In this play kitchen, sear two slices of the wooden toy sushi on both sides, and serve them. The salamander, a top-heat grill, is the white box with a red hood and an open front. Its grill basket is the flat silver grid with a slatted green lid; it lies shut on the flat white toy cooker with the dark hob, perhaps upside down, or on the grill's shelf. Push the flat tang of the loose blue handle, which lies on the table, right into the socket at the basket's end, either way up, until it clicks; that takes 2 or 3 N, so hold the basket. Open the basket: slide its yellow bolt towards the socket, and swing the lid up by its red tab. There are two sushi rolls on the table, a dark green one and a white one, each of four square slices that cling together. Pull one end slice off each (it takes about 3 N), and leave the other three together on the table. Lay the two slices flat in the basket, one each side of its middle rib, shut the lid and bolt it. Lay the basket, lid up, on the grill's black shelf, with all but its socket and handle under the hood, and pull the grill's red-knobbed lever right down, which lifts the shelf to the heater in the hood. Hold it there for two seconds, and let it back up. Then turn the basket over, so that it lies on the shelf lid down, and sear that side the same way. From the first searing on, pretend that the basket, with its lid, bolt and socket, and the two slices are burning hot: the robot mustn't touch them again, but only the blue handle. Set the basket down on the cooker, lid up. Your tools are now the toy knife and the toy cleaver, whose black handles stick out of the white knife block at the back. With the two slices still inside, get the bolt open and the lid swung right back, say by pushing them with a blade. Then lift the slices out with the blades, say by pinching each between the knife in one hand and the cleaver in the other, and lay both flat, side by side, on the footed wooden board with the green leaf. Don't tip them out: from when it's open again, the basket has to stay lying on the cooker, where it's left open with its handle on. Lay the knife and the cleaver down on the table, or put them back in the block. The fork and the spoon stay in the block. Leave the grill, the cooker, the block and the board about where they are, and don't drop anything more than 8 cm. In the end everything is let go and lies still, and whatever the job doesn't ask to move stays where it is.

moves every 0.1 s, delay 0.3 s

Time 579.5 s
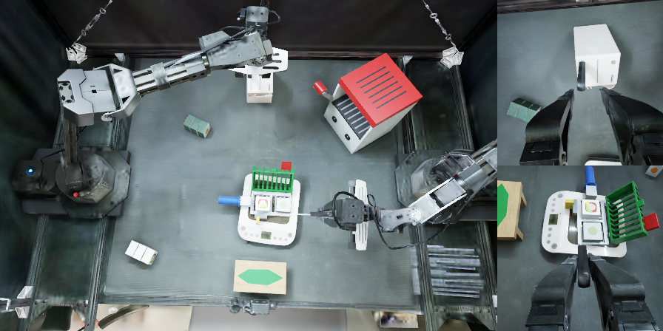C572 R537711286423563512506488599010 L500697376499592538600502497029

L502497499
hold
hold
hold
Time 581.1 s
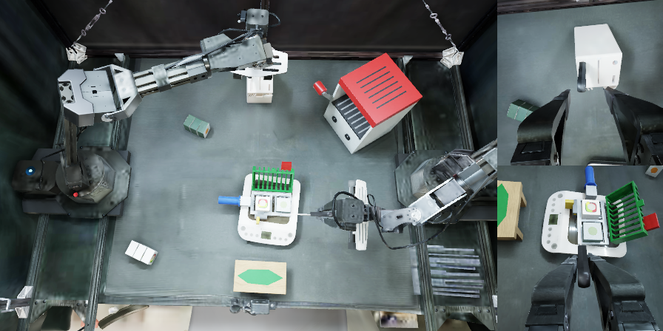C572 R537711286423563512506488599010 L499699376499592539600503496038

L497510508
L495513509
L495515509
L496511507
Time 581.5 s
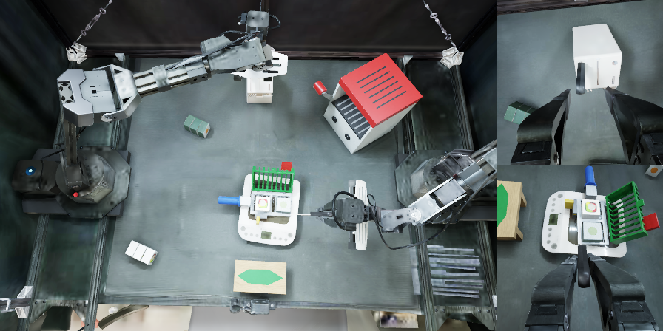C572 R537711286423563512506488599010 L500701376500592540600502495038

L496511507
L496512506
L496512507
L496513506
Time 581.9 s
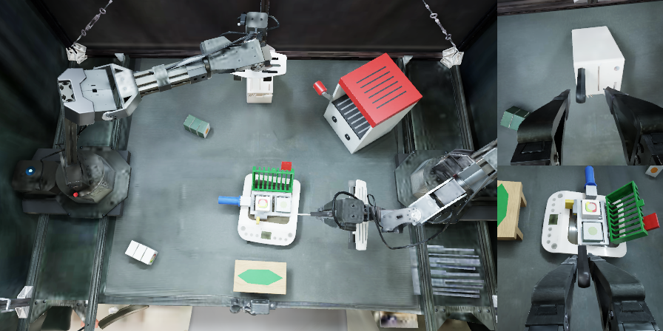C572 R537711286423563512506488599010 L500704378501592540600501495038

L497512506
L496513507
L495509506
L495507504
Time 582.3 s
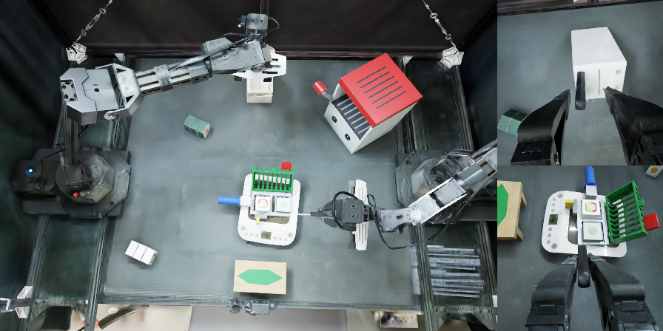C572 R537711286423563512506488599010 L500707379501592540600501495038

L495505504
L496505503
L496505503
L496504503
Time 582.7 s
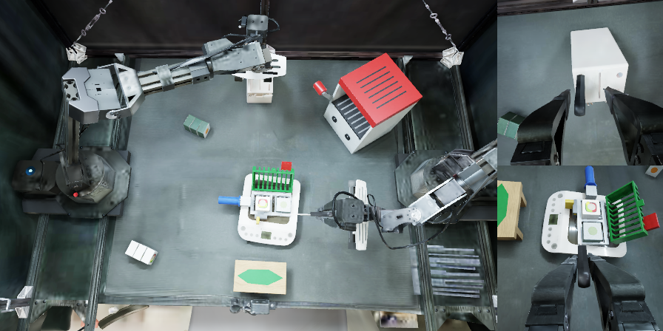C572 R537711286423563512506488599010 L500708380501592540600501495038

L495503503
L497502502
hold
hold
hold
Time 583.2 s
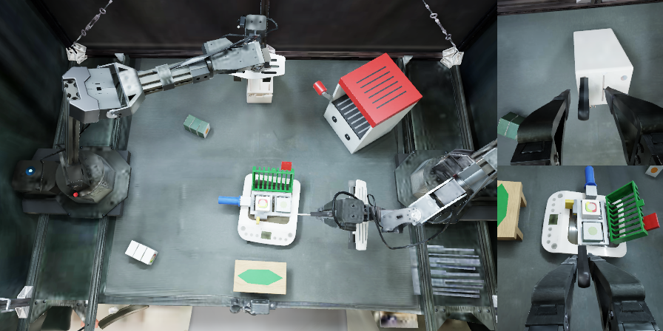C572 R537711286423563512506488599010 L499709380500592540600502497038

L500499499500500500462
L500500499500500500462
L500500500500500500476
L500500499500500500490
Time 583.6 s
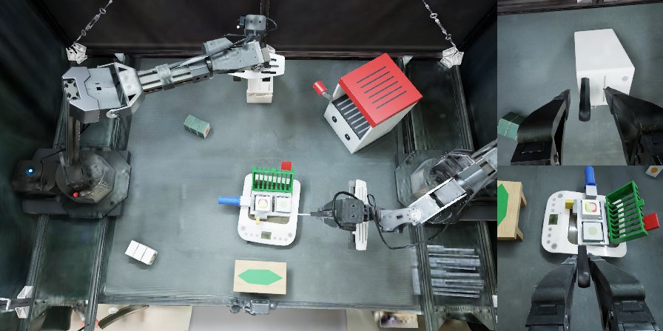C572 R537711286423563512506488599010 L499709381499592540600502497031

L500500499500500500490
L500500499500500500490
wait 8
L500495499
L501491495
L502485492
L503480491
L506475488
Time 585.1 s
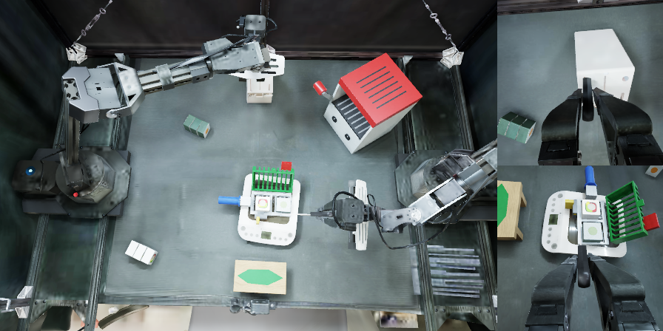C572 R537711286423563512506488599010 L499709380499592540600502498011

L506471487501501497491
L505471486501501497491
L505470486501501497491
L505469486501500497491
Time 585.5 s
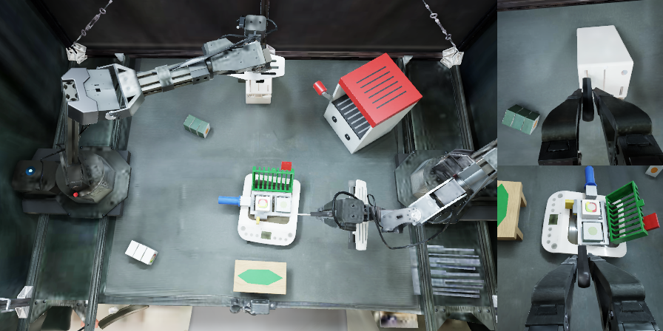C572 R537711286423563512506488599010 L498706377496592539600505498010

L504470486
L504466484501500497491
L504463481501501497491
L504460478501501497491
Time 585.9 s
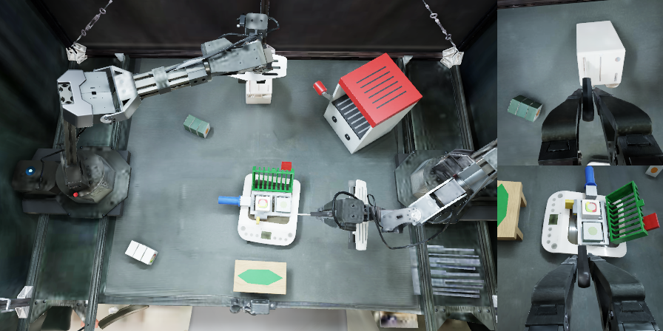C572 R537711286423563512506488599010 L498699373496592539600505498010

L504457476501501497491
L504469473499511497491
L503481471497521496491
L503491469496527496491
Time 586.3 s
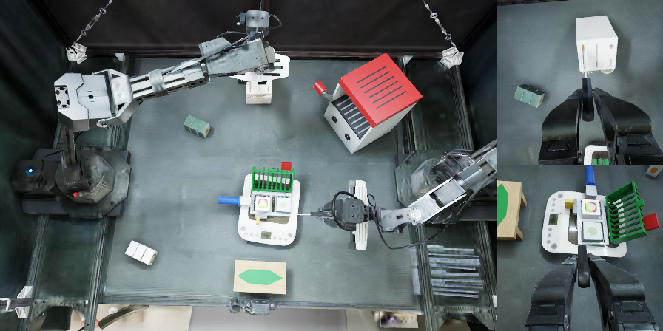C572 R537711286423563512506488599010 L499690367496592539600505498010

L503497468496528496491
L504498466496529495491
L504499465496529495491
L505498464497529494491
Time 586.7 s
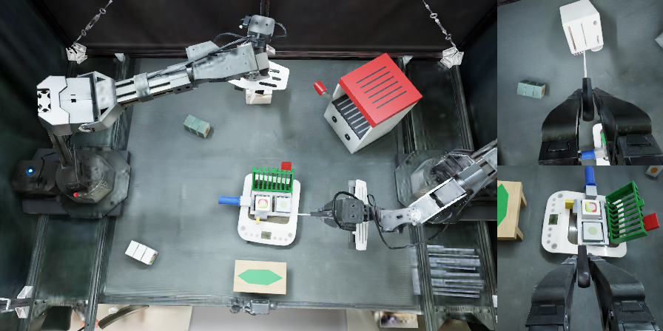C572 R537711286423563512506488599010 L499685357507593535597502475010

L504499464498529493491
L504500463498529492491
L504499463499528492491
L504500462499528491491
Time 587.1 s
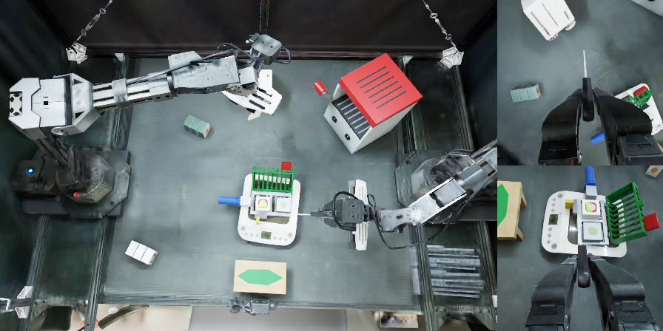C572 R537711286423563512506488599010 L500686346522594525582496443010

L505500461500528490491
L505500461500528489491
L505500460501528489491
L505500460502527488491
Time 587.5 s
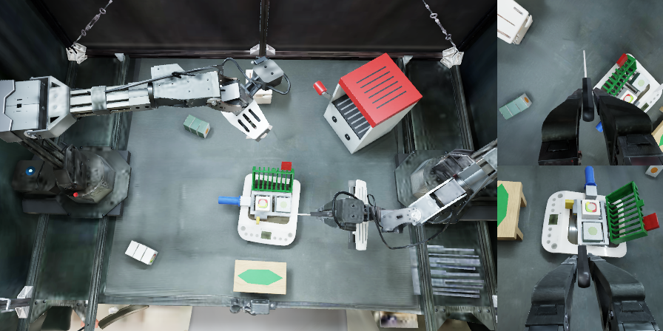C572 R537711286423563512506488599010 L501687334537592513557489418010

L505501458502526487491
L505504460502524487491
L505506463502522488491
L504516473502515491491
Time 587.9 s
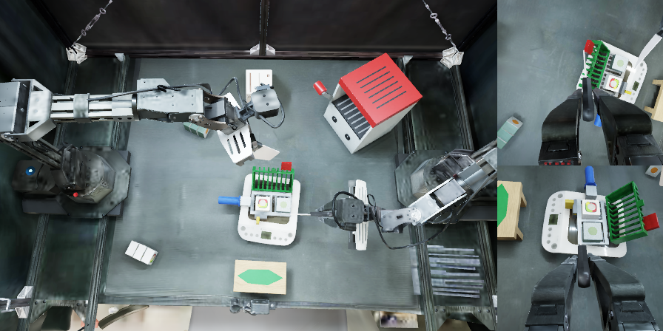C572 R537711286423563512506488599010 L501688321550587500525486404010

L504524481501509493491
L503533490500505496491
L504537496500502498491
L503527497
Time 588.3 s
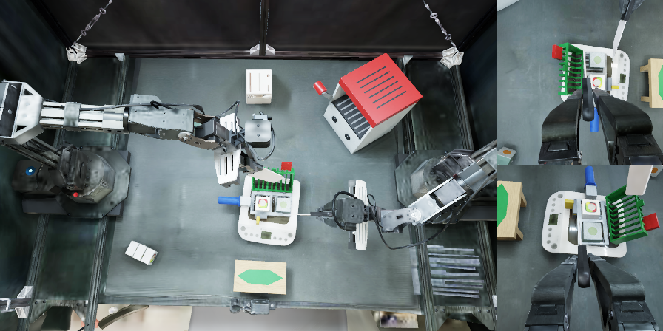C572 R537711286423563512506488599010 L502693310558581490500488401010

L504513498
L504505497
L504503497
L504504498
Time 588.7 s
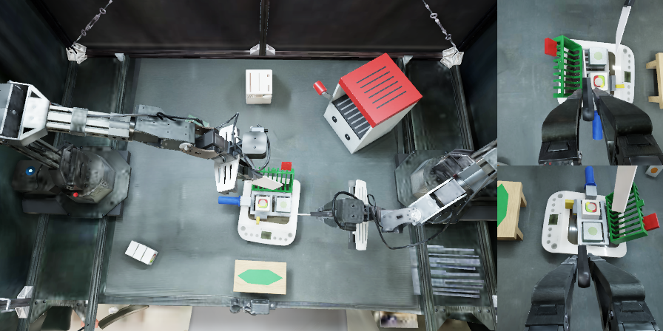C572 R537711286423563512506488599010 L501702309560579489497488401010

L504503498
L503502498
L502500497
L502499498
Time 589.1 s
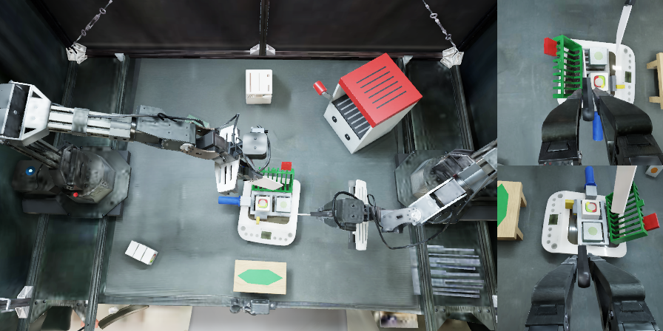C572 R537711286423563512506488599010 L502703309560579489497488401010

L502498500
L501499501
hold
hold
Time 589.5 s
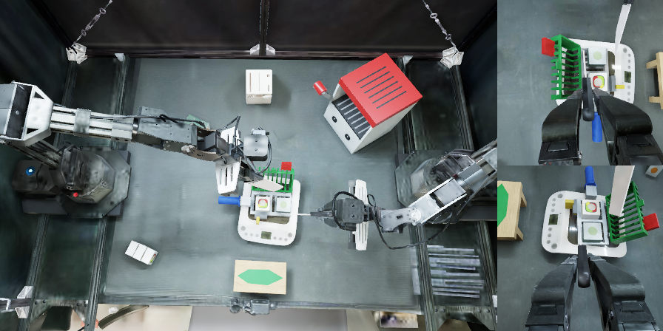C572 R537711286423563512506488599010 L502704308560579488497488401010

L502498501
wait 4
R497505502501499500492 L507505499501501499491
R492510503502499501492 L515509497502503498491
R491513504503500501492 L518511497503503498491
R492514506504500500492 L516511496503503499491
R494512506504500500492 L513509496502502499491
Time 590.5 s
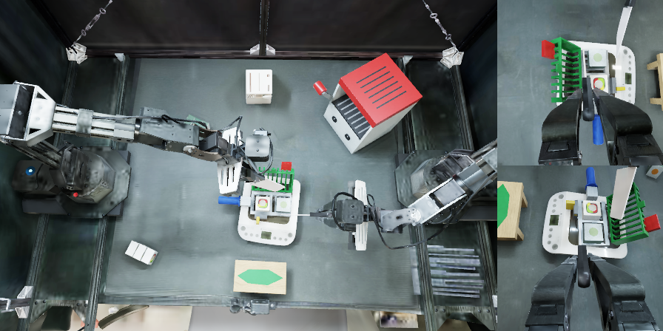C572 R536711286423562512505488599010 L504705308560579488496489401010

R497508506 L507505496
R499504505 L504501498
R500507504 L501503498
R501510505 L500506498
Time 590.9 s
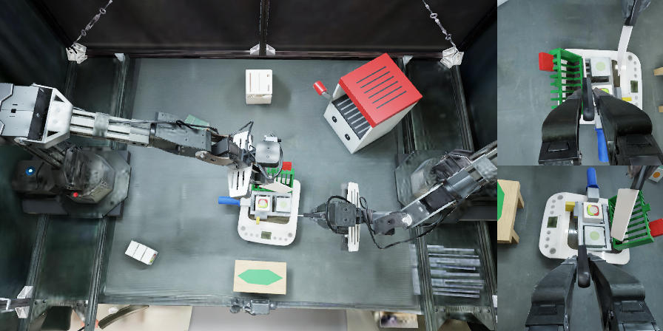C572 R534715286422561513505485599010 L509709307561579489493491401010

R501511505 L499508499
R502512505 L498510499
R502512506 L496513498
R502512505 L496513498
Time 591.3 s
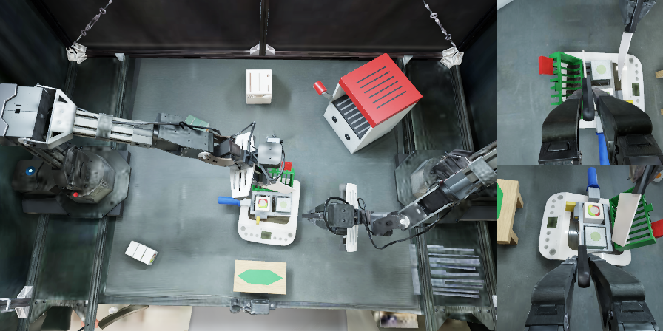C572 R533716286422561513505484599010 L510709307562578489492492401010

R502510506 L495511499
R503507506 L495508498
R502505506 L495506499
R502504506 L496505498
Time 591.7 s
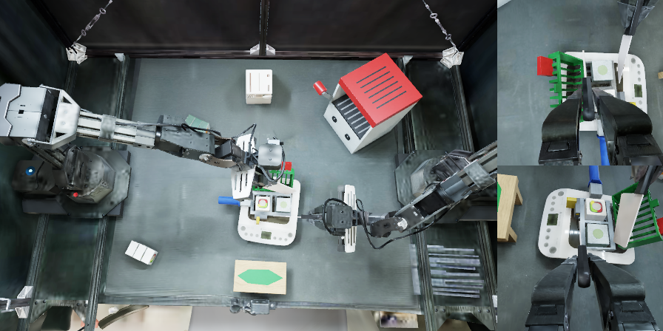C572 R533719286422561513505484599010 L511711307562578489492492401010

R502504505 L496505498
R503504506 L496504499
R502502504 L496503499
R501501503 L497502499
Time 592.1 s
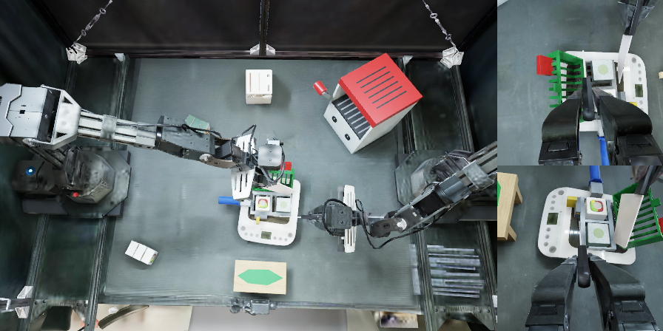C572 R533720286422561513504484599010 L511712307562578489492492401010

R501501502 L498501499
L498501499
L498501499
L498501499
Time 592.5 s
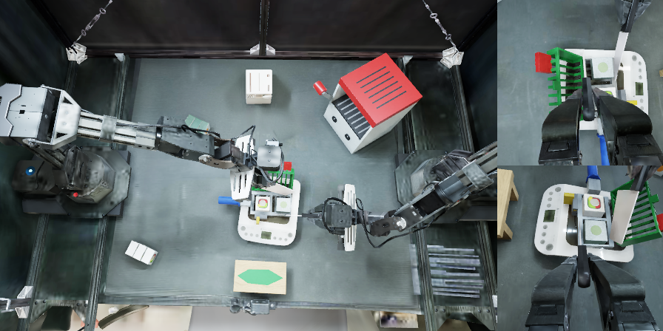C572 R533720287422561514505483599010 L510713307562578489492492401010

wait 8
R500500503 L500501497
R500500508 L500500493
R500500511 L500499491
R500499513 L500500489
R500499509 L500501488
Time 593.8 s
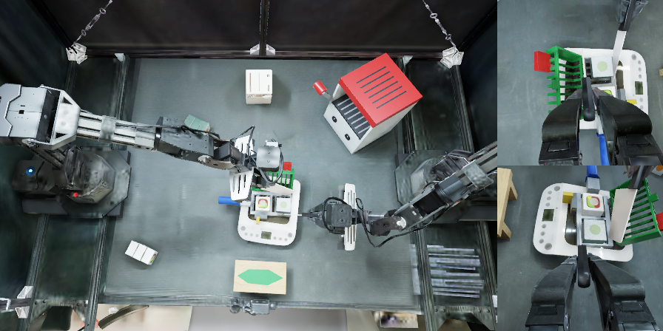C572 R534721288422561514505483598010 L510713307561578489492492401010

R500498505 L501499489
R500499505 L502498490
R500498505 L502498491
R499499505 L502498491
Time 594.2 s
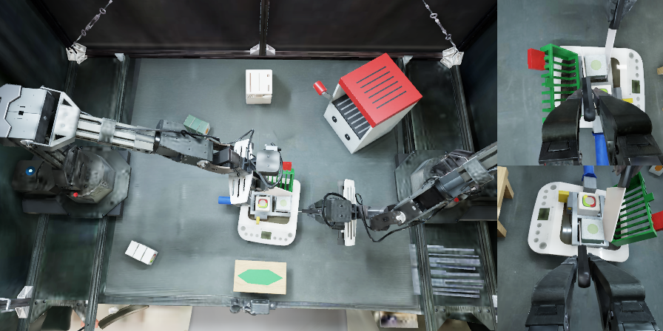C572 R534721290422562513504483599010 L509714305561579490493492401010

R500499505 L502498491
R500499505 L501499491
R499499504 L502498491
R499492504 L501492492
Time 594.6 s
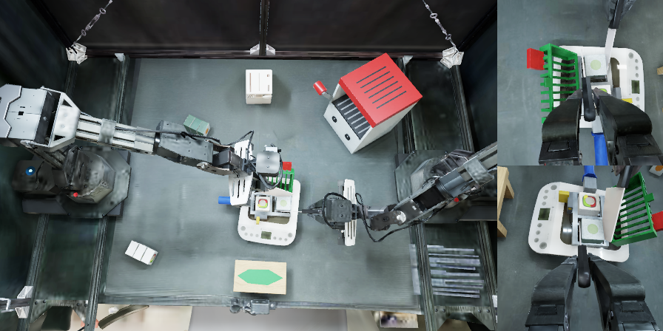C572 R534721290422562513503483599010 L509714304561579490493493400010

R499485504 L501485492
R499481504 L501478494
R497478503 L502473494
R496478502 L502473494
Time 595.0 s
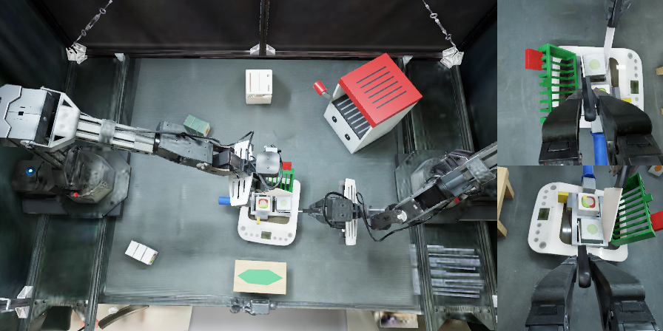C572 R534720290422562513503483598010 L509713304561579490493493401010

R496477502499503501492 L502472494
R495483502 L502478494
R495490502 L501485494
R496494502 L502490494
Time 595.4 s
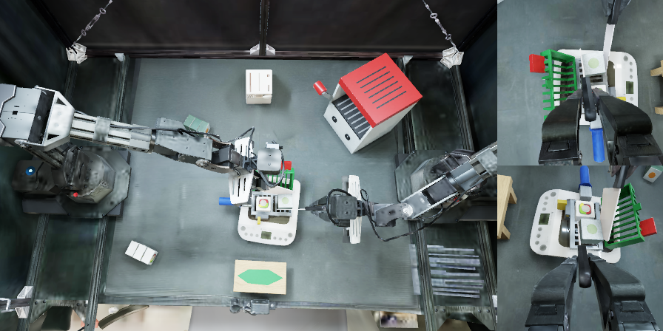C572 R535713291423562513503483598010 L509708304560579490493493400010

R496495502 L502491493
R495495502 L502491494
R496495501 L502490493
R496496502 L501492494
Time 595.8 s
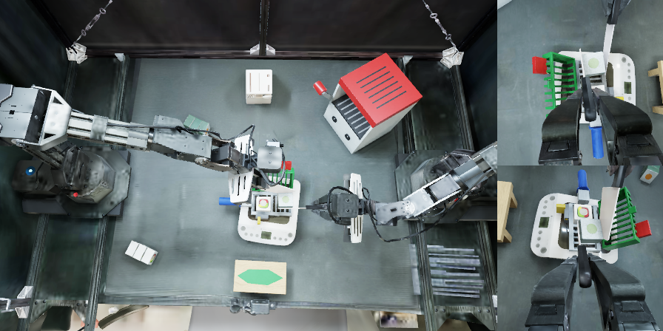C572 R535711291423562513504484599010 L509705304560579490493493400010

R497497501 L502494495
R498498502 L501496496
R498499502 L502497497
R498499501 L502497496
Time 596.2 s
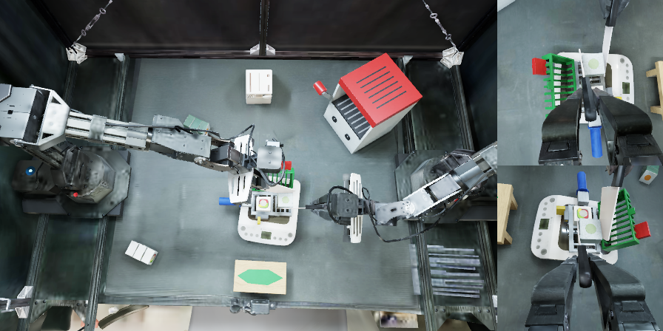C572 R534711291423562514505484599010 L509704304560579490493493401010

R498499501 L501497497
R498499501 L501498497
R499499502 L501498497
R499499502 L502497497
R499499502 L501498497
R499499502 L501498497
R499499502 L501499498
R499499502 L501499498
R499500502 L501498498
hold
R499499502 L501499498
R499500502 L501498498
R499500502 L501498498
L501499498
R499500502 L501499499
L501499499
R495500493 L497499490
R492501484 L493500482
R490501476 L490500475
R490502473 L487502473
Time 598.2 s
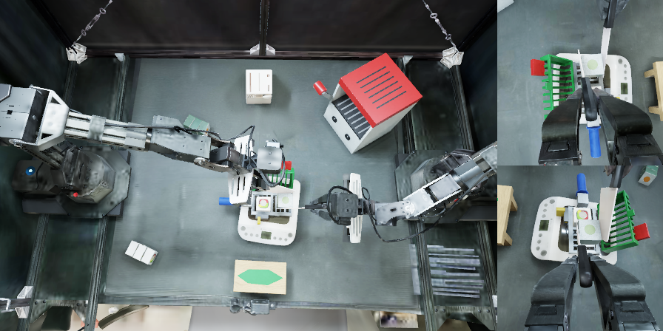C572 R534710291422561514505484599010 L509703303561579490493492401010

R489502474 L487502475
R489502475 L487503476
R490502475 L488503477
R490502475 L488503477
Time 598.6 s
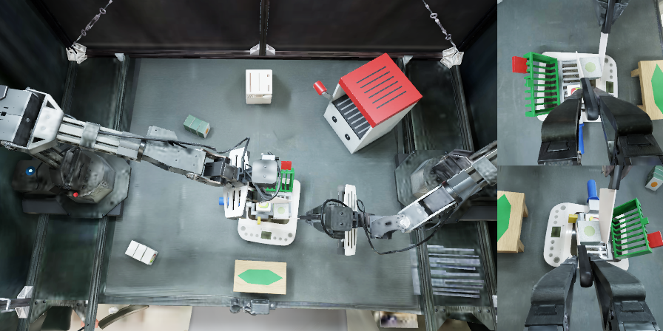C572 R530710283422561514505483598010 L506702294561578489493491401011

R490501475 L488503477
R489502475 L488503477
R489502475 L487504478
R489501477 L488502478
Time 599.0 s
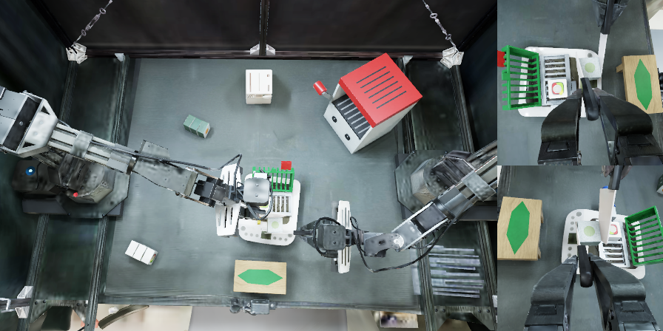C572 R526710274422561514505483598010 L502702285561578489493491401011

R490501476 L488502479
R490502477 L489503479
R490502476 L489503479
R490502477 L489503479
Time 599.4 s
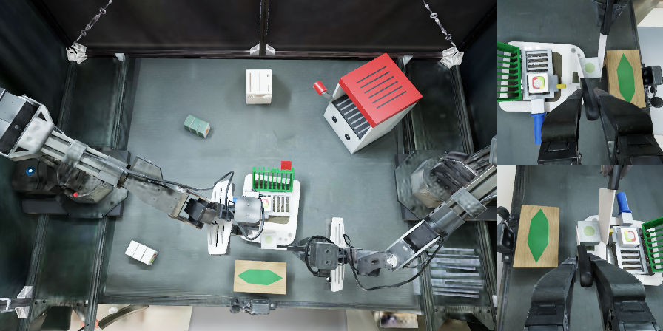C572 R522710265422561514505484599010 L498702276561578489493491401011

R490502476 L490503479
R490501476 L490503479
R491502475 L491504479
R492504475 L492504478
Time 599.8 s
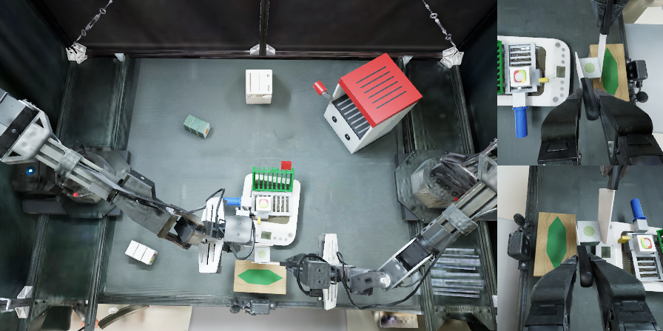C572 R518710257422561514505484599010 L494702268561578489493491401011

R494507480 L496509483
R497511486 L499512489
R500515493 L501517496
R502517497 L503519500
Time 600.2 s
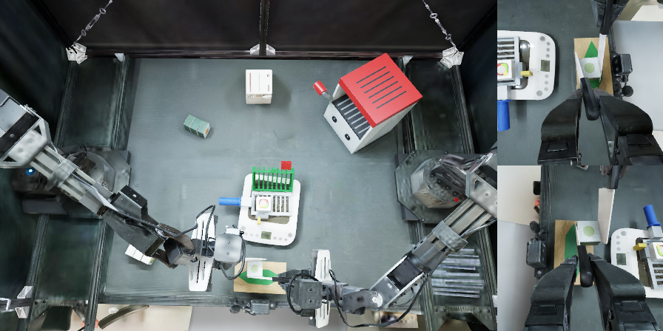C572 R513710249422561514505484599010 L489703259561578489493492401011

R502517499 L503520502
R502516500 L504519504
R503512502 L504514505
R503508503 L504510506
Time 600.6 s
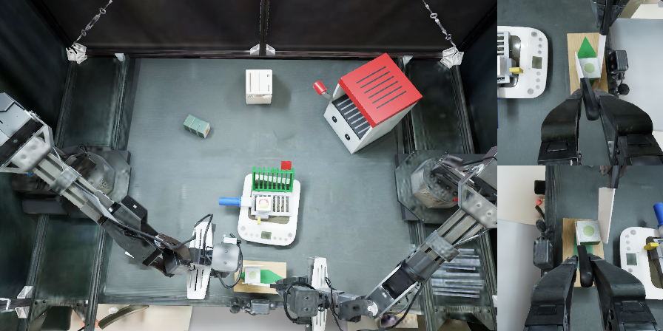C572 R512714246422561515506484599010 L489706256561578489493491401011

R503505499 L504507509
R503504495 L504507512
R502503494 L505506515
R503504492 L506504517
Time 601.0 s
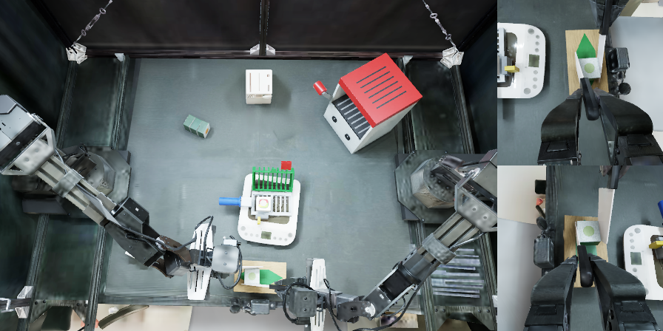C572 R512717245422561514506484599010 L488709256561578489493491401011

R504502489 L507504520
R504501486 L507504522
R505501487 L507504521
R506501488499497499492 L507504520502498500490
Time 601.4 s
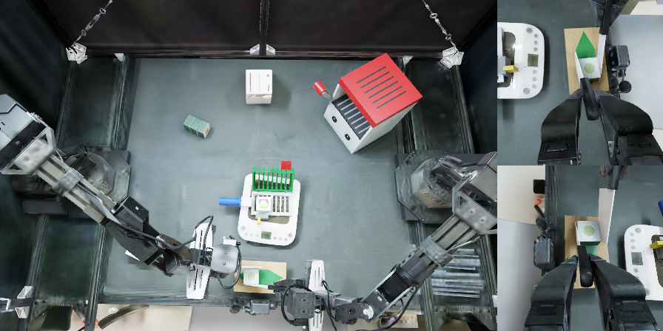C572 R511718245422561516507483598010 L488710256561578487491491401011

R506501489499497499492 L508504521503498500490
R507500489498497499492 L508504521503497499490
R506501489498497499492 L508504521503497499490
R507500488498497500492 L507505520503497500490
